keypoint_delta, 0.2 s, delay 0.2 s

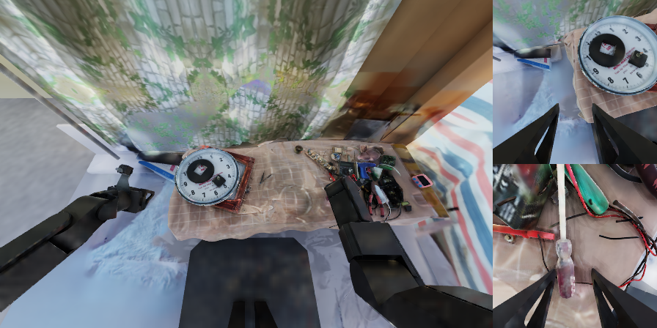R 406 684 227, 25 97 8, 39 -2 -92, 54. L -353 530 192, 11 83 55, 98 -1 -18, 51. Base. Camera 700, 1 86 51, 100 -1 0

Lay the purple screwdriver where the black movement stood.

R500500503502500496498501504 L500500500504500499496500501 B500500500
